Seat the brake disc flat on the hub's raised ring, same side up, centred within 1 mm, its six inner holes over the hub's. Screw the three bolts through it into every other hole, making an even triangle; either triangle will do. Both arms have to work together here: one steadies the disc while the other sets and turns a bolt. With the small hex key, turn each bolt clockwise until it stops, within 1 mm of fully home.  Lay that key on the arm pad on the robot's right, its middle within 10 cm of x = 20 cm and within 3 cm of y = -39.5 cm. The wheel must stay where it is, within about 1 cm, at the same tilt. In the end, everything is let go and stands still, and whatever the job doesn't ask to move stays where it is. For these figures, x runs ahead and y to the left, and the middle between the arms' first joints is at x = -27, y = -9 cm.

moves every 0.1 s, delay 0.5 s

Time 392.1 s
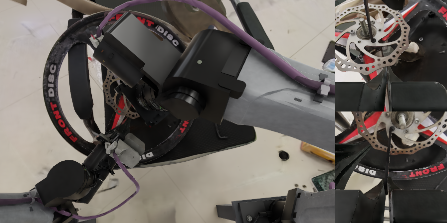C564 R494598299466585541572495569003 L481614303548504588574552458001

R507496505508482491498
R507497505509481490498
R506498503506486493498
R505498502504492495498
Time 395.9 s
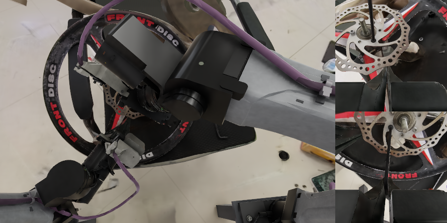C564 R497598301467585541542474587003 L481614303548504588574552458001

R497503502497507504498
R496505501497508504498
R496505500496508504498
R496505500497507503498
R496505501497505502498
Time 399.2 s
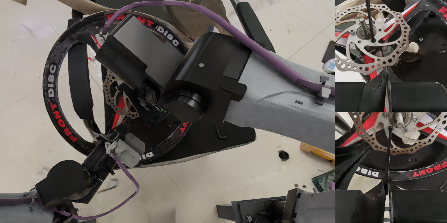C564 R493599298466584543579501561003 L481614303548504588574552458001

R492503502490521511498
R492502502490521511498
R491503503490521511498
R492503504490521511498
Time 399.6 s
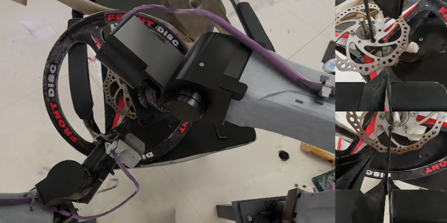C564 R491598298466584543589514544003 L481614303548504588574552458001

R491505505490521511498
R491506506490521510498
R491505506490521510498
R492504506490521510498
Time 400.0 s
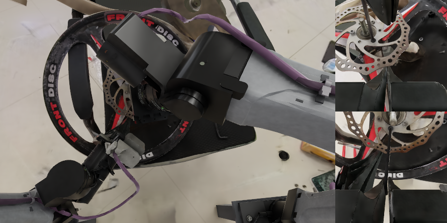C564 R490598297466584543593525525003 L481614303548504588574552458001

R492504506490522511498
R500500500500500500498
R500500500500500500498
hold
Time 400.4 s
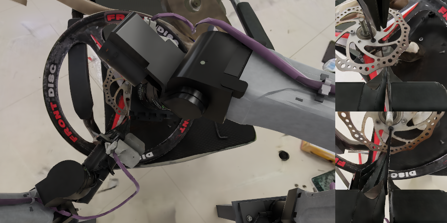C564 R488597297466583543593536506003 L481614303548504588574552458001

hold
hold
R499500501499502501498
R498501502498504502498
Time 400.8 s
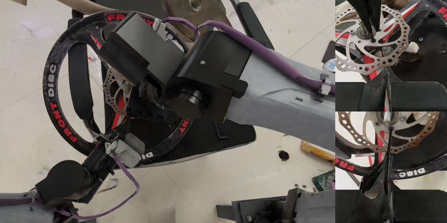C564 R487597297466583543592539498003 L481614303548504588574552458001

R497502502498505503498
R496503503497507504498
R497503503497506503498
R497503503498505502498
R497503503498504502498
R497504503498504502498
R500500500500500500498
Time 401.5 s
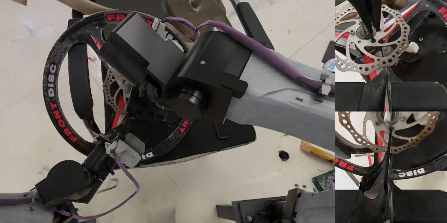C564 R487597297465583543592540496003 L481614303548504588574552458001

hold
hold
hold
hold
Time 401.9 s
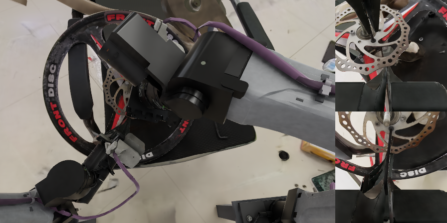C564 R487597297465583543591541495003 L481614303548504588574552458001

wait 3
R502501500503493496498
R505502500506486493498
R505502500506486493498
R504501501505489494498
R504496501504492496498
R504492500505493498498
R503492501504495499498
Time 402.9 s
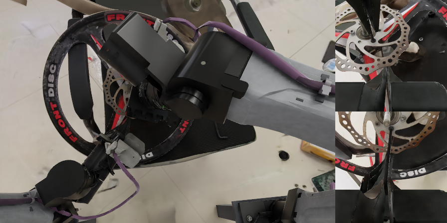C564 R487597297465583543592539499003 L481614303548504588574552458001

R503492500503496499498
R502492500503497500498
R502492501503497500498
R502492501502498500498
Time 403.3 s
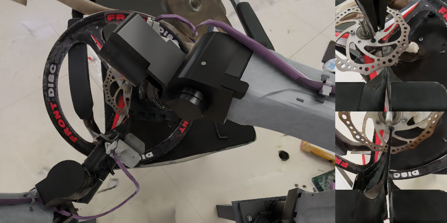C564 R488598297465583543593535508003 L481614303548504588574552458001

R502492500502498500498
R502492501
R501493501
R500497501
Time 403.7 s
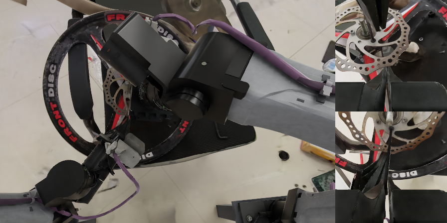C564 R488598297465583543593535509003 L481614303548504588574552458001

hold
hold
hold
hold
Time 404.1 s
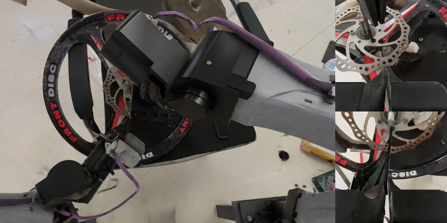C564 R489595297463582544593535512003 L481614303548504588574552458002

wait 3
R499502501
R500503500
R500503500
R500503500
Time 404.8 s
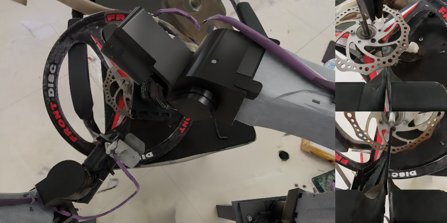C564 R489595297463582544593535512003 L481614303548504588574552458002

R500503500
hold
hold
hold
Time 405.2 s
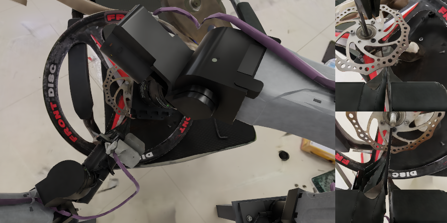C564 R488595297463582544593535512003 L481614303548504588574552458002

R501498497503493497498
R501496493506486493498
R502494492508481490498
R502492493510479489498
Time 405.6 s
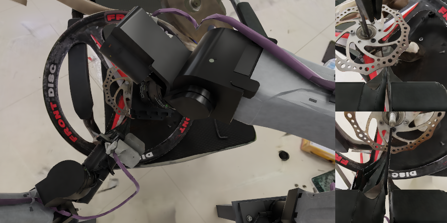C564 R488595297464582544593535512003 L481614303548504588574552458002

R501494494511477488498
R501496494510476488498
R501497497510475487498
R500497499510475487498
R500497500511475488498
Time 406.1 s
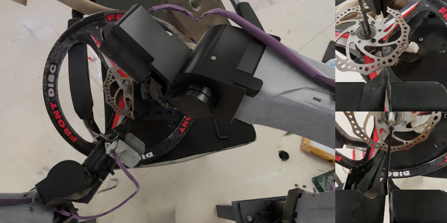C564 R490594297465583544593526525003 L481614303548504588574552458002

R500497501511475488498
R500496502510474487498
R499495503510474487498
R500496504510475487498
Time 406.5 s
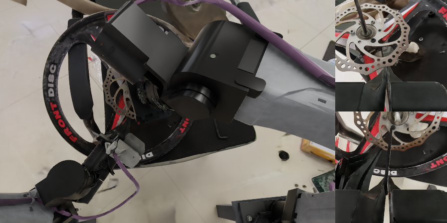C564 R491593297465583544588512546003 L481614303548504588574552458002

R501496506510475488498
R501496507510475488498
R501495507510475488498
R500495506509475487498
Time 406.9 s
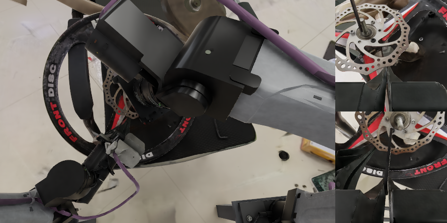C564 R492593299466583544575497566003 L481614303548504588574552458002

R500495506509475487498
R499495507509475488498
R499495507509475488498
R499494508509475488498
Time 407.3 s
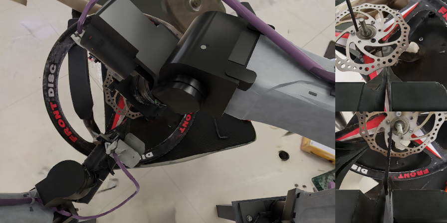C564 R493592301466583544557482580003 L481614303548504588574552458002

R499494509509475488498
R499494510509475488498
R500494510509475487498
R499495510508475488498
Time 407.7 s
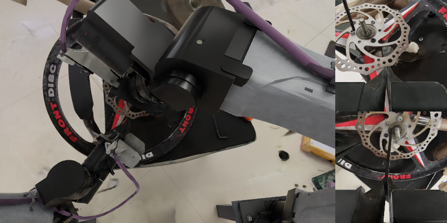C564 R494591303466584543535468588003 L481614303548504588574552458002

R499495510508475488498
R498495510508475488498
R497496510508475488498
R496497509507475488498
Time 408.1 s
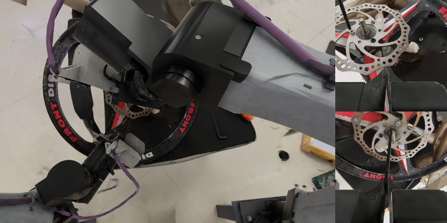C564 R494589306467584543509457590003 L481614303548504588574552458002

R497498509507475488498
R496498509507476489498
R496498508506476490498
R495500506505480492498
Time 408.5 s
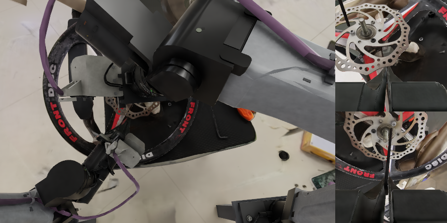C564 R495587310468584544484449585003 L481614303548504588574552458002

R495501506504481492498
R495502505504480492498
R495502505504483493498
R495503502502487496498
